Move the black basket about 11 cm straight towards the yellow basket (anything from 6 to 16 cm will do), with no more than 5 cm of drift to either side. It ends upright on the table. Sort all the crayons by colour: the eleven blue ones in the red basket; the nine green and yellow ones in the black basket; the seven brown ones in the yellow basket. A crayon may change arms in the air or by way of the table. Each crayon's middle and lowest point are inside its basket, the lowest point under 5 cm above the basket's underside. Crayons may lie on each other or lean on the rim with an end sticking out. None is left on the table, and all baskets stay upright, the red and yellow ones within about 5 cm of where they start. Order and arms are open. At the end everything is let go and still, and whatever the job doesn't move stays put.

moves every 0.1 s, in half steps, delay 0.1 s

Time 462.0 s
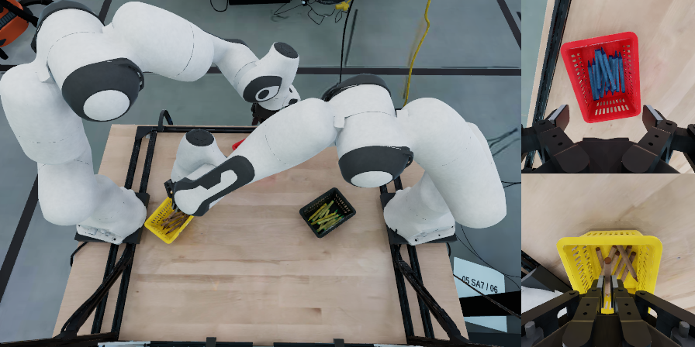C565 R428736332463590477575514435007e546618329 L496721393478597487536496407085e427592346

R472538480499498507493
R474534481499498507493
R475528483499498507493
R477524481499498507493
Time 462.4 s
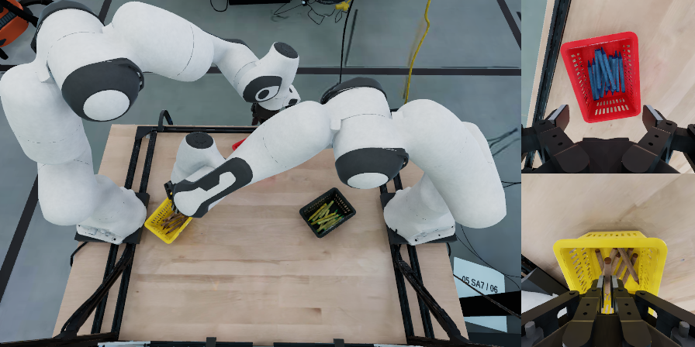C565 R428739331463590477575514435007e545620329 L496721393478597487536496407085e427592346

R478520483499498507493
R479518481499498507493
R482518484499500507493
R488514489
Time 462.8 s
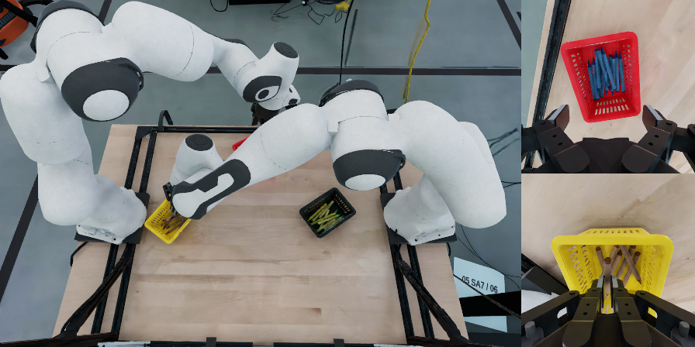C565 R426740330461589476575516435007e544622329 L496721393478597487536496407085e427592346

R493508496
hold
R499496501
R501494501
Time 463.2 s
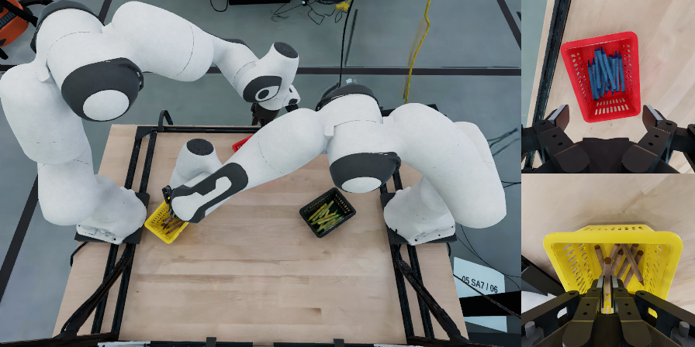C565 R425742329459588476574517435007e543624329 L496721392478597487536496407085e427592346

R504496501
R504498501
R506498500
R506498500
R506498500
R506498500
R506498500
R506498500500500497514
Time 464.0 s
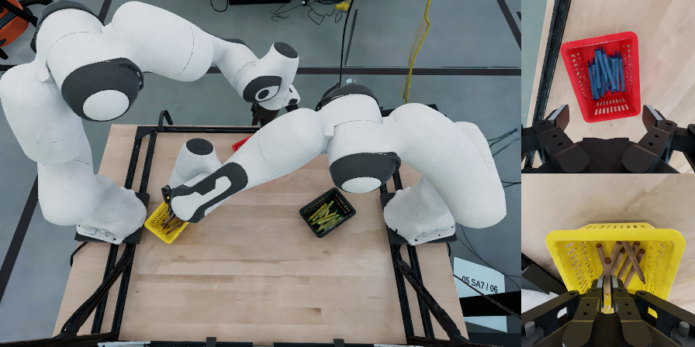C565 R424741329459588476574517435007e543624329 L496721392478597487536496407085e427592346

R506498500500500497511
R509484502500500497511
R512470505
R519448506
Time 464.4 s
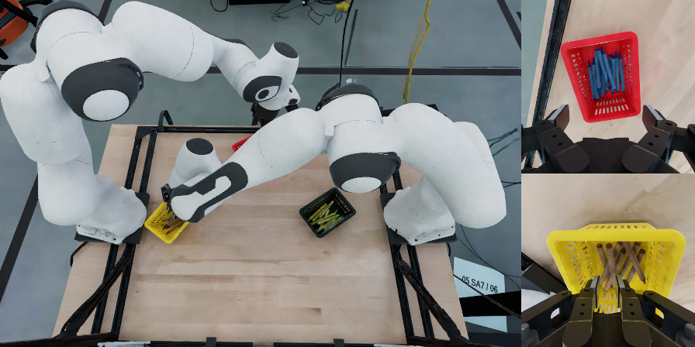C565 R424740330459588477574518435018e544622329 L496721392478597487536496407085e427592346

R524430506
R533420506498498496540
R536416506500498494540
R540416504500500494540
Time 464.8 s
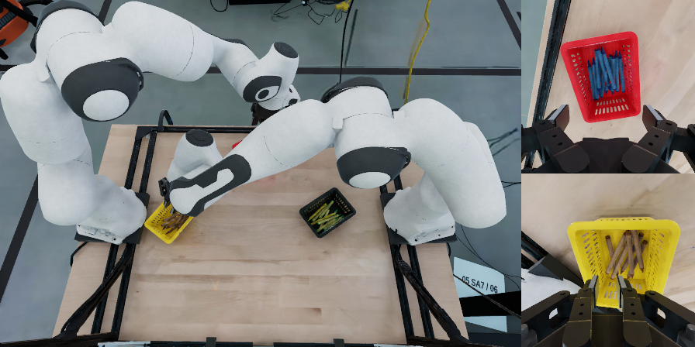C565 R425730331457587476574518435031e547617329 L496721392478597487536496407085e427592346

R541420505501500493540
R537446501501500493540
R531470499501500493535
R527492497501500493525
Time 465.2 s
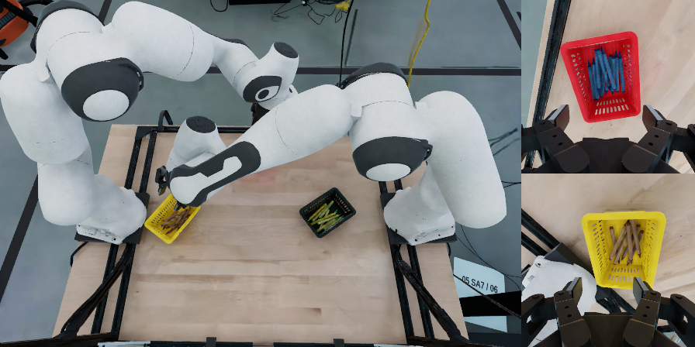C565 R427720332457587476574519435069e551610329 L496721392478597487536495407085e427592346

R522504496502500491516
R520506496501500493507
R514504497501500493500
R511500497
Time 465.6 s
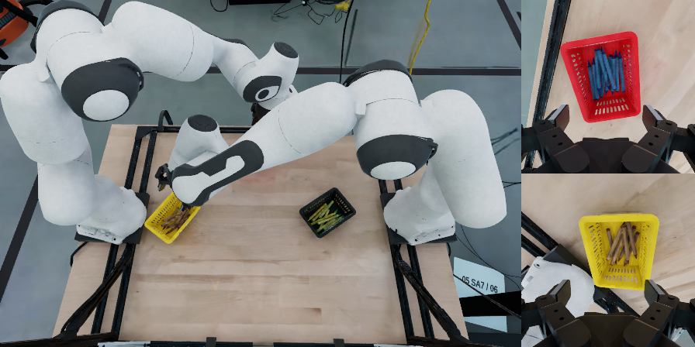C565 R429721332459588476574517435085e553608329 L496721392478597487536495407085e427592346

R507496498
R504496498
hold
hold
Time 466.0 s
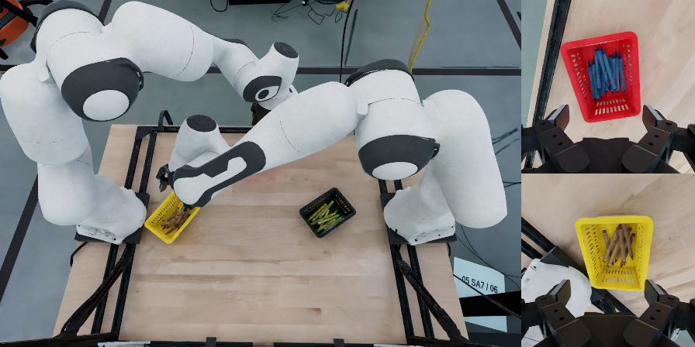C565 R430720332460589476574516435085e553608328 L496721392478597487536495407085e427592346

hold
hold
hold
hold
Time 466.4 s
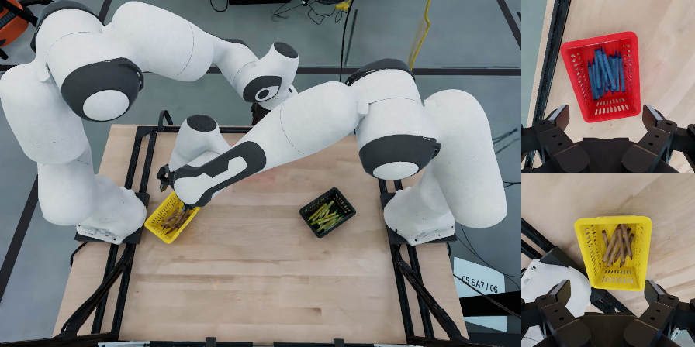C565 R430720332460589476574516435085e553608328 L496721392478597487536495407085e427592346

hold
hold
hold
hold
